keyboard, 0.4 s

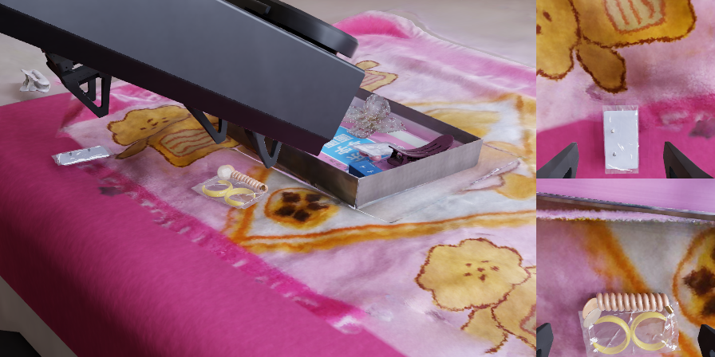R -31 424 938, 13 98 14, 68 1 -73, 96. L -240 396 1026, 25 96 13, 46 0 -89, 57. Camera 491, 0 45 89, 100 0 0

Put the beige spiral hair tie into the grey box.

R> a1 f2 w1 j1 L> a13 f7 s4 q1 j1
